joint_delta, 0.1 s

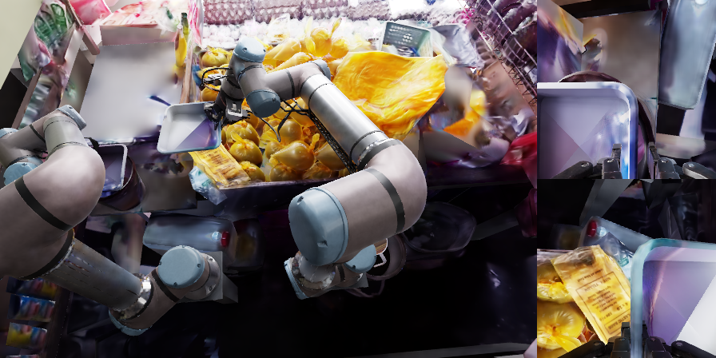R joints 107 -87 100 -110 -66 17, 437 138 274, -2 42 -91, -3 91 42, 11. L joints 128 -73 98 50 101 -235, 301 593 130, 32 1 -95, -95 -4 -32, 29. Camera -158 11 1025, 45 -3 -89, -8 -100 -1

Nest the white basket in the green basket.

R615607419424483624489 L530422498574508509499
